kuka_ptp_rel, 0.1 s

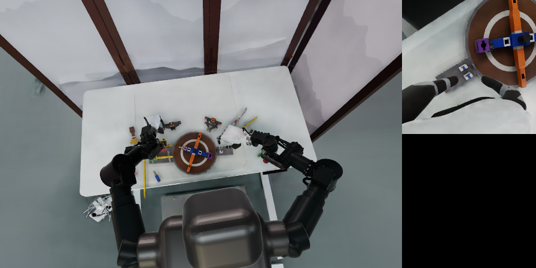R joints 61 -37 9 82 -97 5 13, 406 -100 120, -19 30 -93, 52 84 16, 30, tips -31 129 184, -36 174 192, -34 130 137, -57 133 135, -75 133 133. L joints -83 14 35 -54 23 15 20, 554 186 64, 7 -50 -86, 99 12 1, 14, tips 46 132 180, 52 163 188, 48 129 136, 70 130 131, 89 132 128. Camera 40 19 1244, 36 -2 -93, -8 -100 -2

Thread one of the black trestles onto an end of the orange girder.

R: GRIP(32.7)
L: PTP_REL {A1 -0.61, A2 0.42, A3 -0.05, A4 -0.76, A5 0.00, A6 -0.03, A7 0.31}
L: GRIP(0.0)
